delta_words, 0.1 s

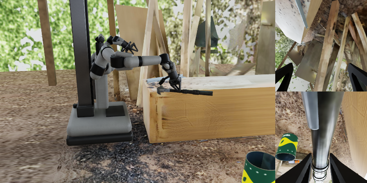R 274 538 1510, 40 92 -3, 27 -9 96, 29. L -25 396 2077, 79 61 7, -41 45 79, 89. Camera 1018, 0 34 94, 100 0 0

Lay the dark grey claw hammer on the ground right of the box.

R left 25 down 56 near 43 cw 1 tipleft 1 close 29
